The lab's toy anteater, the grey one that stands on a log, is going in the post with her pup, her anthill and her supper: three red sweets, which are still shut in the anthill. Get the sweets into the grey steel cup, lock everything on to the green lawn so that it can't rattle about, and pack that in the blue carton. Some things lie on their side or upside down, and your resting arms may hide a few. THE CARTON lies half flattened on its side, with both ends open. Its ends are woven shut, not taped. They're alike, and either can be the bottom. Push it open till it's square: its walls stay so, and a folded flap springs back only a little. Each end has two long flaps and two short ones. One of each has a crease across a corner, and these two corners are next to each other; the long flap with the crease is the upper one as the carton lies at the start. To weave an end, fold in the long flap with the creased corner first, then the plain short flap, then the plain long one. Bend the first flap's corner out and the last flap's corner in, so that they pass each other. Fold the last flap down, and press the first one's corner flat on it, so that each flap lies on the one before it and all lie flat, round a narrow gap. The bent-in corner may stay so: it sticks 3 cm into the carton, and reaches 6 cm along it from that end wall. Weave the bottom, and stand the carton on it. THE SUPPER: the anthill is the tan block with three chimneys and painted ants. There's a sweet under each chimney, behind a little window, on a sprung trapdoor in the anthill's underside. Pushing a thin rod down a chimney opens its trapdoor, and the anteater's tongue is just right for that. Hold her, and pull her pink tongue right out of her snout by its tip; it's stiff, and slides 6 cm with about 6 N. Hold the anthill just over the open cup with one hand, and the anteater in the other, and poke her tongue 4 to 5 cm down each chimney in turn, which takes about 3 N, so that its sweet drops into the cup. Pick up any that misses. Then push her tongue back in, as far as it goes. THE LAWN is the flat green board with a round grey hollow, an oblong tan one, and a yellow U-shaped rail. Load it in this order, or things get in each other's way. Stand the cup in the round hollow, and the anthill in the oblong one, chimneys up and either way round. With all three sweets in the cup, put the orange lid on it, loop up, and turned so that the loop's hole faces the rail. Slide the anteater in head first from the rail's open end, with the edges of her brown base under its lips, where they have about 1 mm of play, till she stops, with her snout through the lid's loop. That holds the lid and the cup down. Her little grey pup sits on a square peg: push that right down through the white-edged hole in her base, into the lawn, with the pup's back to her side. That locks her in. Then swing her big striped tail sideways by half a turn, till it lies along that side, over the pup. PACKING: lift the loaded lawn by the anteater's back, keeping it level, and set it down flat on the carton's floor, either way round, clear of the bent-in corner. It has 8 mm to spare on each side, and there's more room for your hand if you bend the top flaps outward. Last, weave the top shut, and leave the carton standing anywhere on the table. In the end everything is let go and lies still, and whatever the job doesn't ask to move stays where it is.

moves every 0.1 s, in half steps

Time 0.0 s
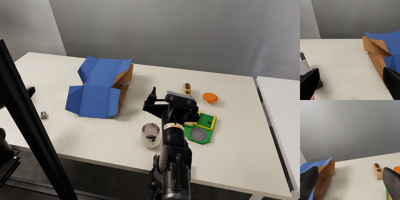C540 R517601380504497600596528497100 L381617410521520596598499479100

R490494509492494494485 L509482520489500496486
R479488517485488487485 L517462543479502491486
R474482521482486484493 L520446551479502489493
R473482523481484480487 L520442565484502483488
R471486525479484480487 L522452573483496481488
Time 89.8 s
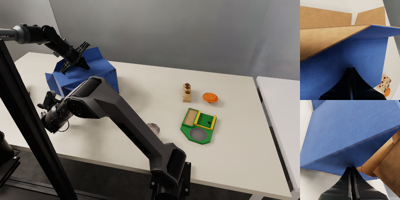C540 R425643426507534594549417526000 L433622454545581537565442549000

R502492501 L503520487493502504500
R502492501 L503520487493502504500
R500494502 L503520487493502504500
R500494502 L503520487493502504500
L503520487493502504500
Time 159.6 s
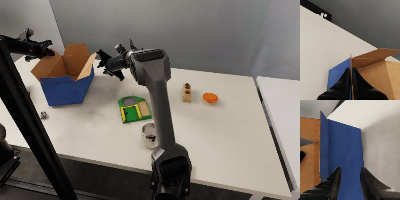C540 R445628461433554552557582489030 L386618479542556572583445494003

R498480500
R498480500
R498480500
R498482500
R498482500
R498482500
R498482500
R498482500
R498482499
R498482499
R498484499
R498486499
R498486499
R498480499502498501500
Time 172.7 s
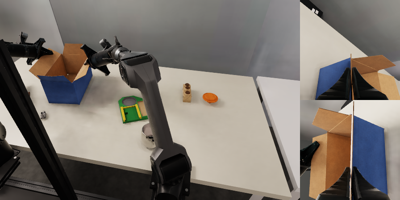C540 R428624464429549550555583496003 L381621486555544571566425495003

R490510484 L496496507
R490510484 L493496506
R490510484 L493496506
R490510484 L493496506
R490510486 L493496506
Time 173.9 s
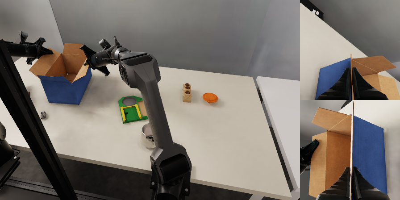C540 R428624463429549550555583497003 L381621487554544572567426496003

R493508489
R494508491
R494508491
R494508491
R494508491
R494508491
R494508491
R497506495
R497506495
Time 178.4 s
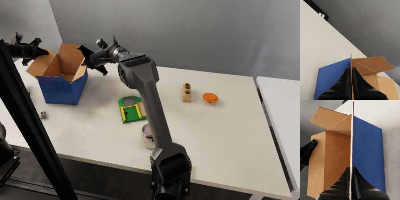C540 R425624464427550546556583499003 L377620485550544574567425500003

R511504514 L519502491500508500498
R511504512500506500498 L519504491500508500498
R511504512500506500498 L519504491500508500498
R511504514500506500498 L519502491500508500498
R511504512500506500498 L519504491500508500498
R511504512500506500498 L519504491500508500498
R511504514500506500498 L519504491500508500498
R511504512500506500498 L519504491500508500498
R511504512500506500498 L519504491500508500498
R511504512500506500498 L519504491500508500498
R511504512500506500498 L517502492500508500498
R511504512500506500498 L517502492500508500498
R511504512 L515502494500506500498
R509504510 L515502494500506500498
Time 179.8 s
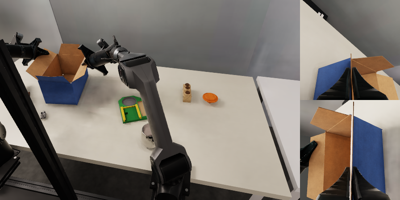C540 R425624464427550546556583499003 L377620484551544574566425499003

R508502508 L513504495
R508504508 L513504495
R508504508 L513504495
R508502508 L511504495
R506502507 L512504497
R506504507 L512502497
R506504507 L512504497
R506502507 L512504497
R506502507 L512504497
R506502507 L510504498
R506504507 L510504498
R506502507 L510504498
R503504505 L508504498
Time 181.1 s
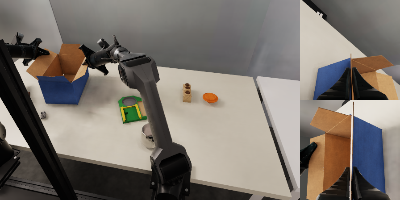C540 R426624465427550547556583498003 L378620484552544574566425498003

R503502503 L506504499
R503502503 L506504499
R503502503 L506504499
R503504503 L506502499
R503504503 L506502499
L504502499
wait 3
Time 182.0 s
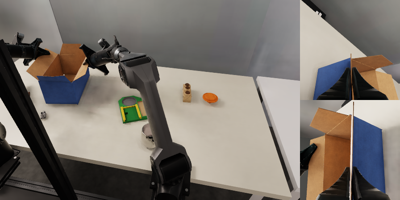C540 R426624465427550548556583498003 L379620484552544573566425497003

R498502500500500500528 L500502500500500500538
R498502500500500500528 L500502500500500500538
R497500497500498500518 L494502501500500502526
R493490489 L481500507503496503507
R491486488 L478500509503494503500
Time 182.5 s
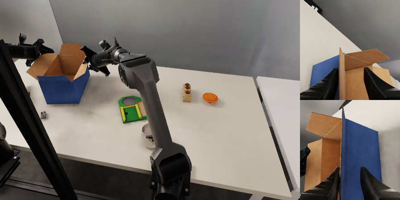C540 R427626467429550550557582497029 L382620482556544571565424496040

R491486488500494502500 L476498510503494503500
R490486486500494502500 L476498510503492503500
R490486486500494502500 L476500510503492503500
R490486486499494502500 L476500510503492503500
R490484486499494502500 L476498510503492505500
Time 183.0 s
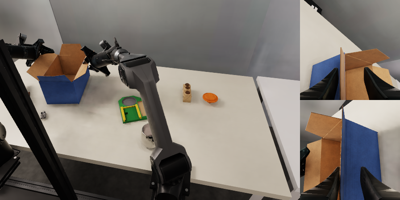C540 R427627467430550550557582497030 L382621482556544571564424496040

R490484486499494502500 L476498510503492505500
R490484486499494502500 L476498510503492503500
R490484486500494502500 L476498510503492503500
R490484486500494502500 L476498510503492505500
R490484486500492502500 L476498510503492505500
R489484486500492502500 L476498510503492505500
R488484484499492502500 L476498510503492505500
R488484484499492502500 L476498510503492505500
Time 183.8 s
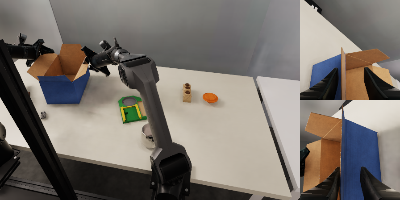C540 R427627467430550550557582497030 L382621482556544571565424496040

R488484484499494502500 L476498510503492503500
R489482486499494502500 L478498509503494503500
R488484484499492502500 L485496508
R488484484500492502500 L487498505
R488482484500492502500 L489498505
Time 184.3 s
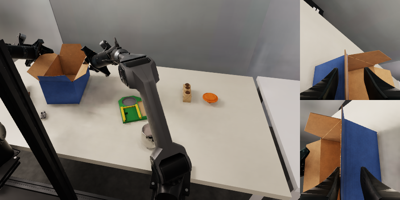C540 R428627467430551550557582496030 L381621483555544571566425496040

R489482486500492502500 L489496507
R489482486500492502500 L489498507
R488482484500492502500 L489498505
R488482484500492502500 L489498505
R488482484500492502500 L489498507
R489482486500492502500 L489498507
R488482484500492502500 L489498505
R489484486500492502500 L489498505
R511464477500492502521 L476486495
R531446468499494502521 L464476486
R541434466501494504509 L458472481
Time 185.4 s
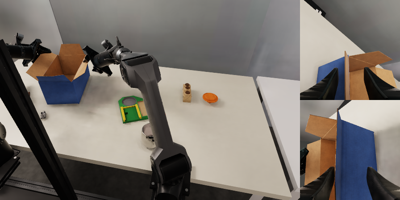C540 R431625466431551550557582495050 L377620482553544572566425497040

R546440452500492498505 L463464476
R549454437500490492505 L467464473
R547468429497488488500 L469464473
R545480423498486484508 L479472482
R545490419498486482508 L489482490
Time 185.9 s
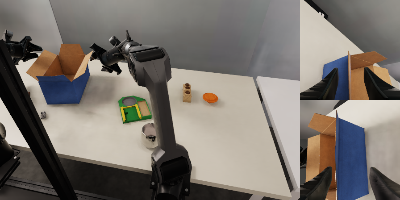C540 R443620456434557548563577495060 L371615478553544573566425498040

R544498416497486478500 L495486495
R530494435498488484500 L498486499
R530496435496488484508 L498486499
R537498430496488484508 L498486499
R545500419493488481500 L498486499
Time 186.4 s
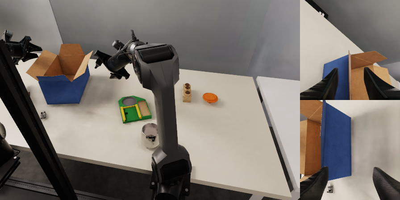C540 R452622443440567544574567498069 L371615478553544572566425498040

R532496435494490485500 L498486499
R532498435496490484508 L498486499
R537502430496490482508 L498488499
R545504421493490481500 L498492500
R535500438494492485500 L498494500
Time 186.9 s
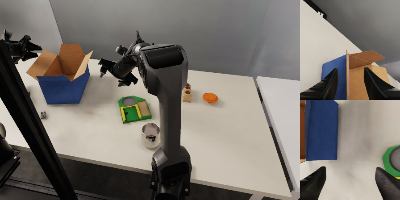C540 R461624431448576539582557500077 L371614477553544572566425497040

R534500436494492485508 L499496502
R539504429494492483508 L499496502
R546506419493490479500 L499496502
R536504436494492483500 L499496502
R538504435494492483508 L499496502
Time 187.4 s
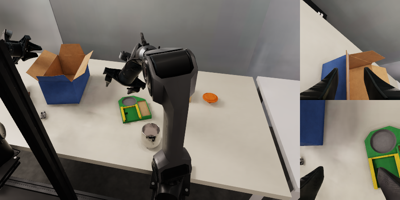C540 R470626419457583536589546503086 L371614477553544572566425497040

R543506430494494483508 L499496502
R549510420493492479500
R538506435492494483500
R538508435492494483506
R543508430493494481506
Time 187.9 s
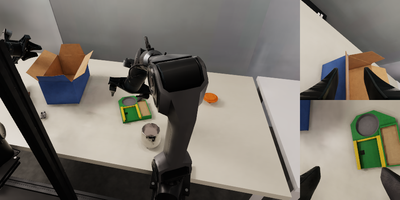C540 R478628408466588533594534505096 L371614478553544573566425497040

R551512420492494477500
R540508437494494483500
R540508437491494481500
R543510430491494481500
R553512420492494477500
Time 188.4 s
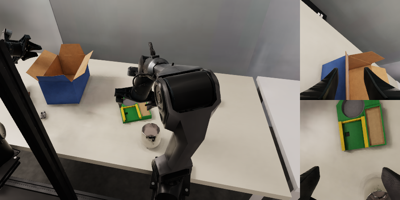C540 R488631396477593530597521509097 L371614478553544573566425497040

R542510434493496481500
R542510436493496481500
R542510434493494481500
R541512433491494481500
R537510438491494481500
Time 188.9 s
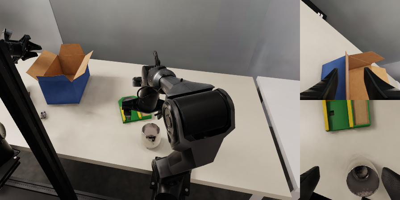C540 R496633384488595527599509512097 L371614478553544573566425497040

R526506453493498487500
R522512464493498489500
R518518471494498491500
R514520474496498493500
R511516479497498495500
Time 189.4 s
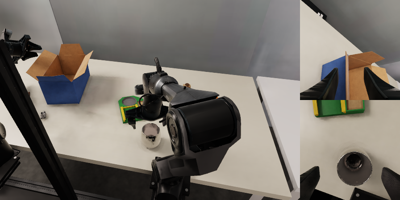C540 R501636379494597524599503513097 L371614478553544573566425497040

R511512485
R509510487501500496500
R509510487
R509508487501500494500
R506504490
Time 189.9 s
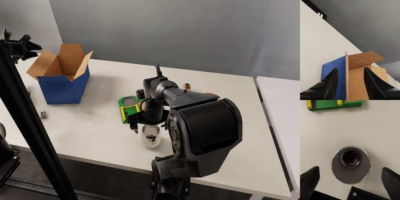C540 R502639377496597524599501513097 L371614478553544573566425497040

R502500493
R501498496
R501498496
R501498496
R501498496
R502498493
R502498493
R501498496
R501498496
R501498496
R501498496
R501498496
R501498496
R500518498
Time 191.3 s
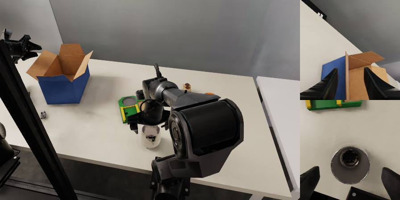C540 R502640377497597524599500513097 L371614478553544573566425497040

R500534500
R499544504
R498540507
R498530507
R498526507
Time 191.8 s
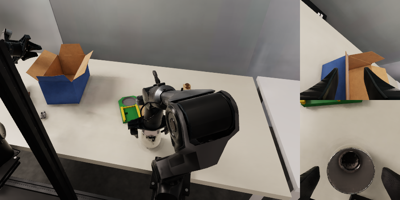C540 R502645377497597525599500513097 L371614478553544573566425497040

R498524507
R499522504
R499522504
R499522504
R499522504
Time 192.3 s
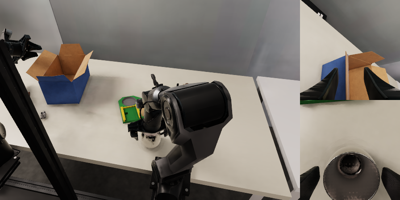C540 R502650378497597524599500513097 L371614478553544573566425497040

R499516502
R500510502
R500506500
R500506500
R500506498
R500506498
R500506498
R500506500
R500506500
R500504498
R500504498
R501504498
R502504500
R500504498498498500494
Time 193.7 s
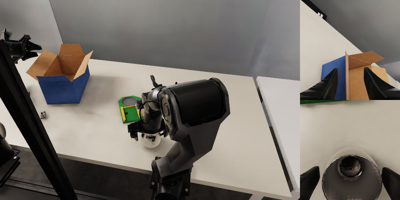C540 R502651379497597525599500513096 L371614478553544573566425497040

R500504498498498500494
R500504498498500500488
R500504498498500500488
R500504498498500500488
R500504498498502500488
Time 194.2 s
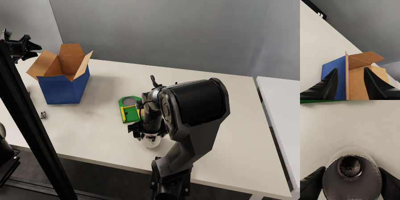C540 R502651379497597525599499514076 L371614478553544573566425497040

R500504498498502500488
R500504498498502500488
R500504498498500500494
R500504498498500500494
R500504498498500500494
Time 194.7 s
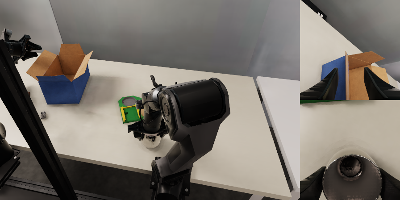C540 R502651379497597525599499514074 L371614478553544573566425497040

R500504498498502500504
R500504498
R500504498
R500504498
R500504498
R500504498
R500504498
R500504498
hold
R492470516
R486438534500500502500
R477432557
R471440569501498504500
R468452573
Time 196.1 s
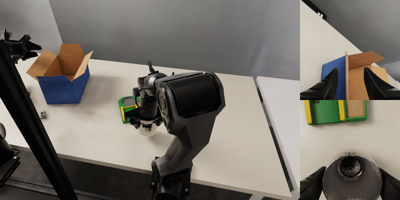C540 R498643388496597524599501513074 L371614478553544573566425497040

R469458575
R469460577
R469462577498498500500
R467468578
R468472580496496501500
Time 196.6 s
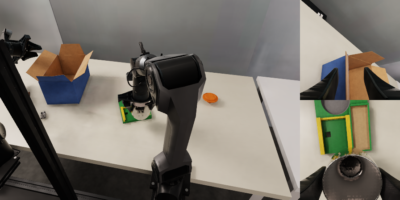C540 R491638404496597523599501513074 L371614478553544573566425497040

R466474580
R466478580498494499500
R468482580500492498500
R468484580500492498500
R467486578501490498500
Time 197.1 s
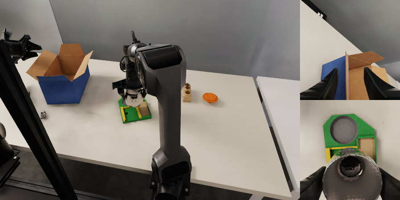C540 R484637421496598520599501516074 L371614478553544573566425497040

R470488573504490499500
R474488564504490499500
R478486553504490499500
R486484534502492500500
R489490523504494499500
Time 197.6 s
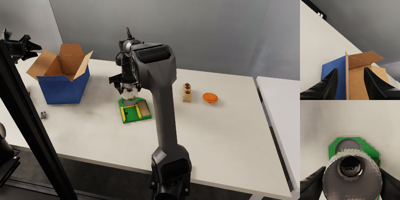C540 R480639432495598521598500520074 L371614478553544573566425497040

R492496518504494501500
R492498518504496501500
R491496523506496501500
R490492525509496502500
R489490523509496502500
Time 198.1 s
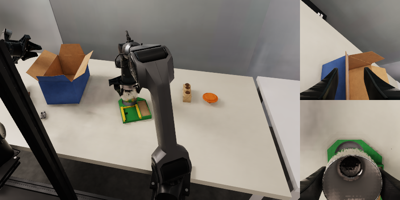C540 R479643434496598519598500521074 L371614478553544573566425497040

R489490523509496502500
R489488523509494502500
R493484520509496502500
R494480516509496502500
R495478514507496502500
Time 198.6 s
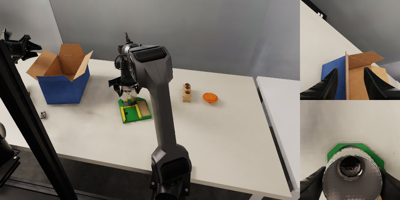C540 R478645436495598520597500522074 L371614478553544573566425497040

R495478514507496502500
R497478513507498502500
R497476513507498502500
R497476513507498502500
R497476513507498502500
R497478513506498501500
R497478513506498501500
